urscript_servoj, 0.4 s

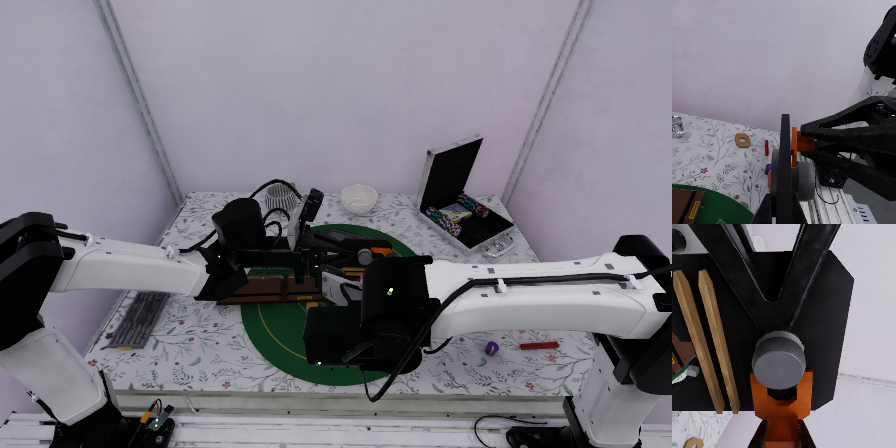R joints 86 107 98 -91 74 9, 186 -83 274, 96 -12 -26, 27 0 96, 17. L joints -49 94 51 46 44 -16, 214 -15 264, -4 -100 3, -97 4 25, 10. Camera -167 -1 655, 76 2 -65, 2 -100 0
servoj([1.4962, 1.8688, 1.7109, -1.5855, 1.2960, 0.1521]) # right
rq_move(209) # right
servoj([-0.8480, 1.6463, 0.8828, 0.7970, 0.7668, -0.2831]) # left
rq_move(227) # left

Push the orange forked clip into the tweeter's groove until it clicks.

servoj([1.4931, 1.9064, 1.7578, -1.5982, 1.2953, 0.1572]) # right
rq_move(227) # right
rq_move(255) # left
